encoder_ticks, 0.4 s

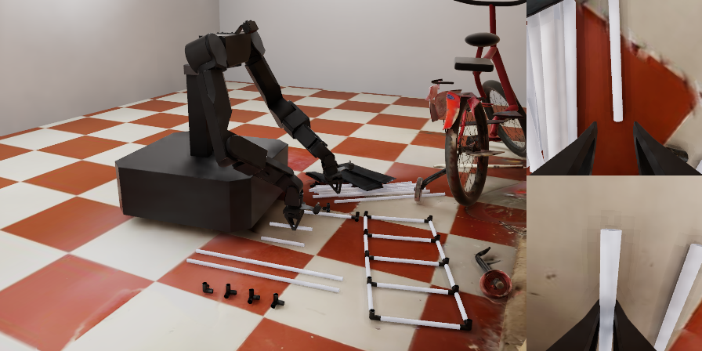R joints -23 19 66 -61 -62 -35 48, 453 -155 37, 2 3 -100, 2 -100 -3, 12. L joints 25 -16 -51 56 67 49 -29, 544 226 64, 28 14 -95, 46 -89 0, 36. Torso joints 328. Base. Camera 913 -1808 878, -32 88 -34, 94 34 0
1785,2263,2795,1355,1344,1652,2594,12,2329,1863,1470,2680,2815,2609,1714,36,328,0,0,2048

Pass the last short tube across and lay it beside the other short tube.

1787,2251,2795,1395,1344,1669,2578,0,2338,1877,1476,2615,2819,2579,1725,38,328,0,0,2048
